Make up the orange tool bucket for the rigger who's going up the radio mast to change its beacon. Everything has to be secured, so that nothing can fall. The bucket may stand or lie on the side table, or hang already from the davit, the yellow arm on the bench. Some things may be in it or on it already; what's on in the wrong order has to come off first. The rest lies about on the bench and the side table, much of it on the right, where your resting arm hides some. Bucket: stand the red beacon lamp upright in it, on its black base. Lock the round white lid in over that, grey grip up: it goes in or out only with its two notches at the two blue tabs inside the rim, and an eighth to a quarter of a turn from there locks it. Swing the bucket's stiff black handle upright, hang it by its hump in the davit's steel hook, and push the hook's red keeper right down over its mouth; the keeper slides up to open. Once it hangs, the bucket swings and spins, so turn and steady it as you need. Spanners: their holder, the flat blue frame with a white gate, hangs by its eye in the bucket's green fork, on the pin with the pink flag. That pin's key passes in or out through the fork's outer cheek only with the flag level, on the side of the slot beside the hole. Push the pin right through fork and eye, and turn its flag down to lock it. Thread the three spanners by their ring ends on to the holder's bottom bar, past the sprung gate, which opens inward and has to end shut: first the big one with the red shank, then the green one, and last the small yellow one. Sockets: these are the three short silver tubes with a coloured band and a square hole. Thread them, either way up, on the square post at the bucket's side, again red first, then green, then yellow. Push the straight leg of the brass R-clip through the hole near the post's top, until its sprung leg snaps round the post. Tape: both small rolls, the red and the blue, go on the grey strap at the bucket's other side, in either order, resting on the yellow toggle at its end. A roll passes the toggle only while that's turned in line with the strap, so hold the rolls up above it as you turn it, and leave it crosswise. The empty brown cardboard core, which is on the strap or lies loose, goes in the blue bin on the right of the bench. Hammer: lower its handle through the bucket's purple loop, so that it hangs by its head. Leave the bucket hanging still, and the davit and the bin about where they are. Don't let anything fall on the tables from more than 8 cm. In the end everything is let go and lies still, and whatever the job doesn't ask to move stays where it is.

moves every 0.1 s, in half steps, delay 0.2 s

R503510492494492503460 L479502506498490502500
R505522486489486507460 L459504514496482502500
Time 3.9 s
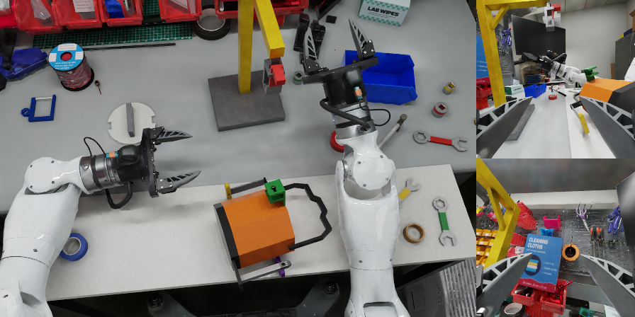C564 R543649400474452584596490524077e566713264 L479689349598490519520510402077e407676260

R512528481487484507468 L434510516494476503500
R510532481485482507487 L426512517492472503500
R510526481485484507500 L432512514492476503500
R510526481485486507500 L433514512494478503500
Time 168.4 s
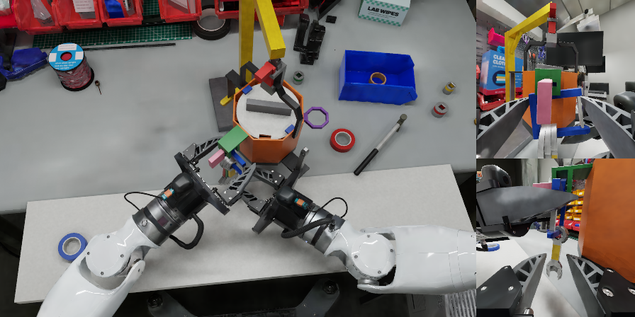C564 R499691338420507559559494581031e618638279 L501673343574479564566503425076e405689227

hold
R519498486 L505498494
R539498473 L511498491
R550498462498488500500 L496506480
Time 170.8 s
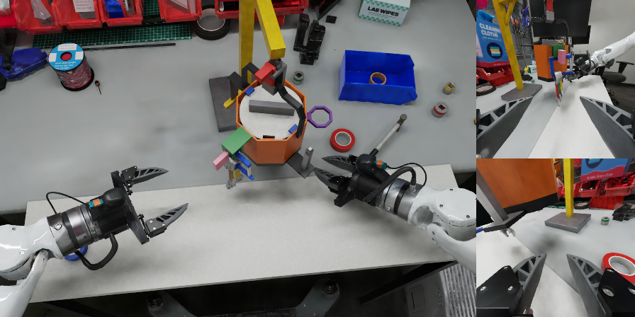C564 R547707354428540557567517572031e633645249 L469687328586521548547506412076e393657216

R538490525494508495500e503510494 L467510491493504511500
R554494529489512493500 L449516483490506519500
R567490538489516493500 L437514484492504519500
R540492522494508495500 L463508491495502512500
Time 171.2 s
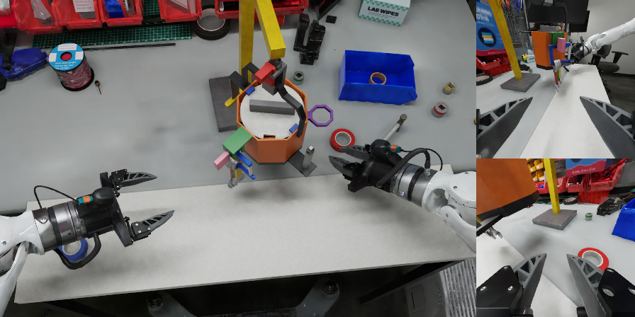C564 R557706360435548558573519566031e634646248 L461690325584534542543505410076e393656217

R542490520496508496500 L463510491495502512500
R556494523491512493500 L447516481490504517500
R570488530491516493500 L438518480490504521500
R542488520496510496500 L463510489495502512500
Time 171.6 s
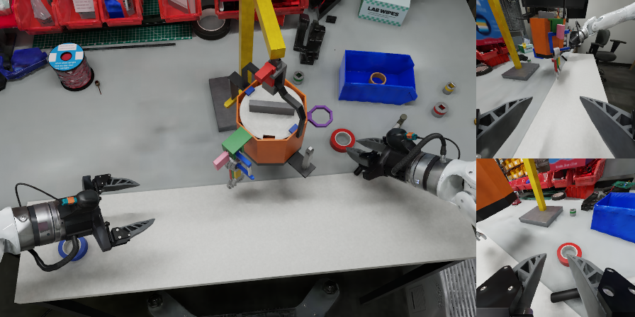C564 R567706365441555560579520558031e634646247 L451693322581545538540504408076e393656217

R543490516496510496500 L465508491495502512500
R559494515492514495500 L449516481492504519500
R572490523492516495500 L439516481492504523500
R543492516496510498500 L465508489495502512500
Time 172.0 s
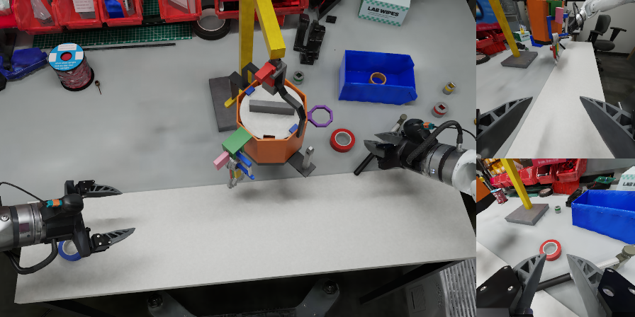C564 R580705369450561562585520549031e634645247 L440697318575558532536505407076e393655218

R543496514496510496500 L467508491495502512500
R559502511495514493500 L453516482492504519500
R575500517495518493500 L443518483492504521500
R543498510496510498500 L467508491495502512500e497482508
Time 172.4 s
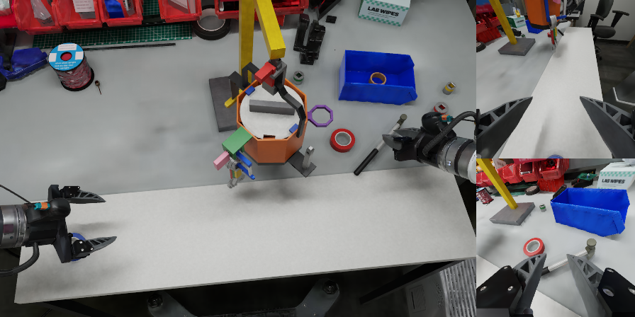C564 R591705371458565563590519540031e634645247 L431700314568568527534504406076e393653219

R543498512496510496500 L468510493493504513500
R559500515495514493500 L457530482486506519500
R573500519495516493500 L447528483488506521500
R543498512496510498500 L470512493495504512500
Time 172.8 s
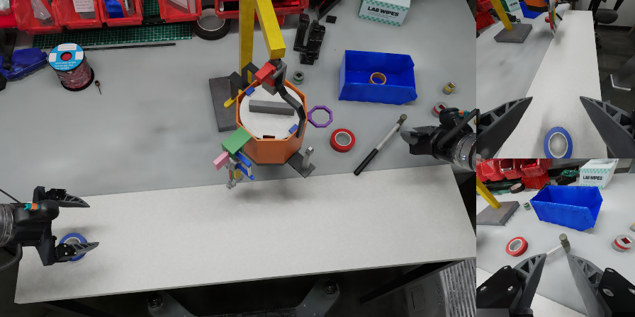C564 R601706373465568564593517532031e634644248 L424702312561576522531503405076e392651221

R543500512496510496500 L469514491495504514500
R559502515493514493500e497498516 L457526488496502520500
R543502512494510495500e497502512 L473526488495502512500
R514502505 L495514490
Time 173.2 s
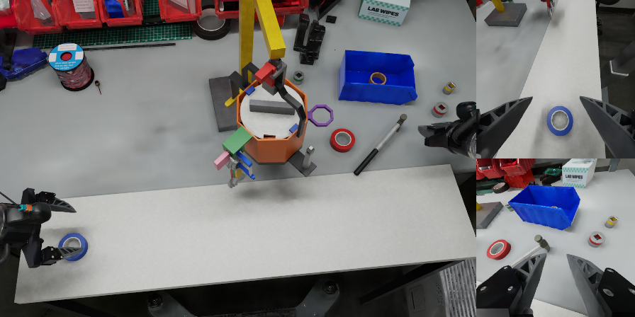C564 R613705377474572564596515522031e633643250 L415706311551584519528505404076e392649222

L499506494
L501504494
L500504496
L500504496
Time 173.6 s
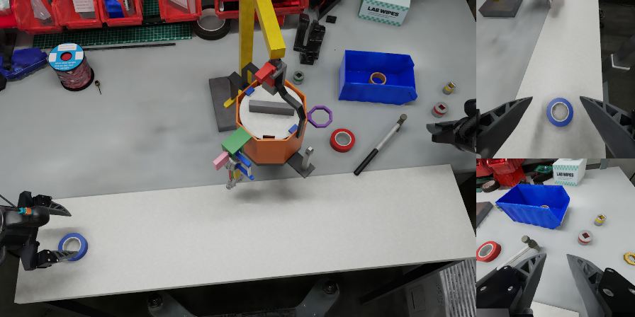C564 R614706377475572564597515521031e633643251 L415706311551584519528505404076e392648222

L500502496
hold
L500504496
L502504496
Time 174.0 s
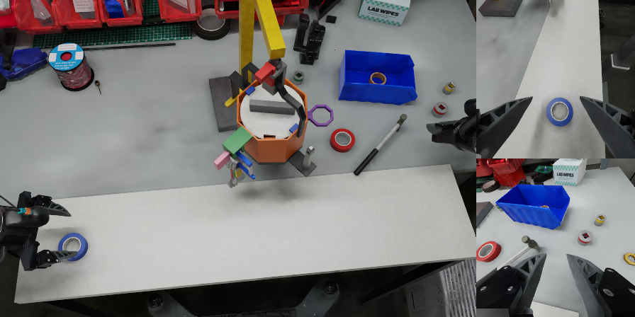C564 R614706377475572564597515522031e633643251 L414706311551584519528505404076e392648222

hold
hold
hold
hold
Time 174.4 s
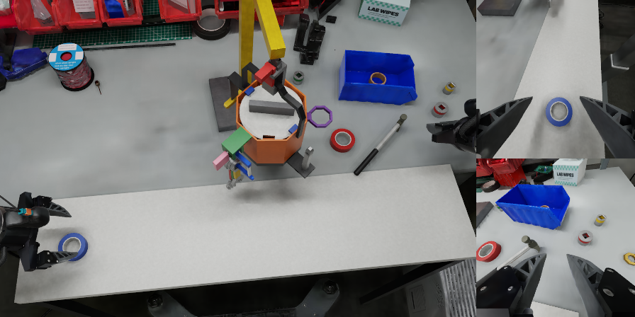C564 R614706377475572564597515522031e633643251 L415707310551584518528504404076e392648222

hold
hold
hold
hold
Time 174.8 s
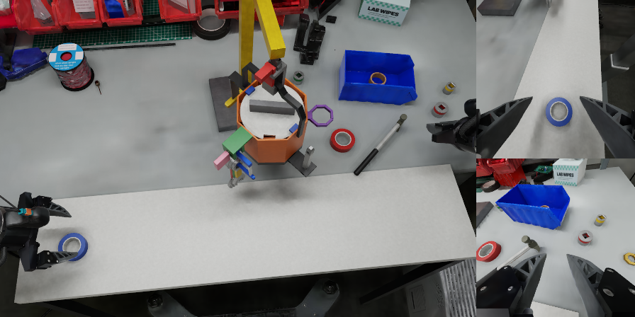C564 R614706377475572564597515522031e633643251 L415707310551584518528504404076e392648222

hold
hold
hold
hold
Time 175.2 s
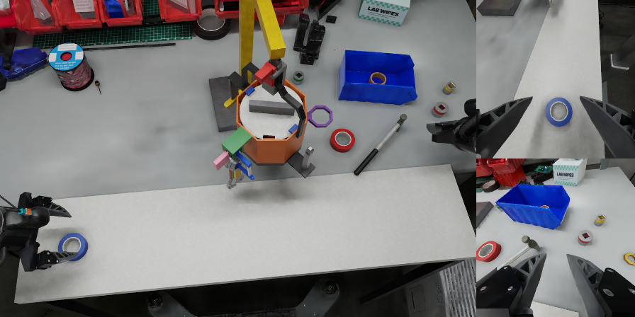C564 R614706377475572564597515522031e633643251 L415707310551584518528504404076e392648222

hold
hold
hold
hold
hold
